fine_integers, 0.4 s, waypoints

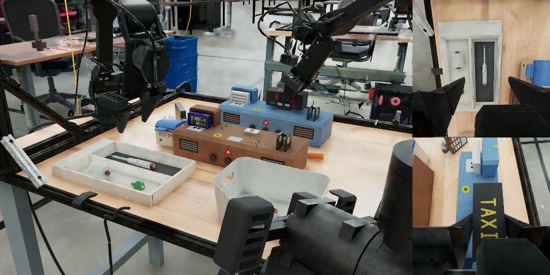R 212 -54 107, 3 50 -87, 100 -6 0, 46. L -190 190 116, 0 18 -98, 100 0 0, 79. Camera -844 -372 426, 81 45 -38, 49 -87 -1
21163,-5381,10656,-19890,-18746,-5330,4579,-19021,18964,11562,-21281,-21228,-1877,7898

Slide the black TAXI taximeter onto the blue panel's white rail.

21159,-5357,10422,-19905,-18791,-5261,6596,-18982,18989,11563,-21464,-21111,-1879,7980
